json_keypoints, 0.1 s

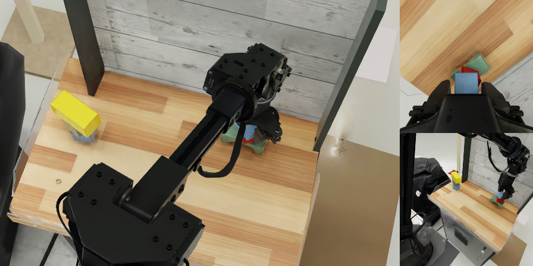R 354 -110 79, 3 0 -100, 70 72 2, 41. Camera 6 -120 846, 38 9 -92, 23 -97 0
{"arm": {"points": [351.0, -109.5, 199.3, 332.6, -132.0, 78.8, 375.5, -88.0, 79.8]}}

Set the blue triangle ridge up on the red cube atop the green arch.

{"arm": {"points": [352.1, -110.6, 209.5, 330.0, -138.0, 88.7, 382.8, -83.8, 90.5]}}
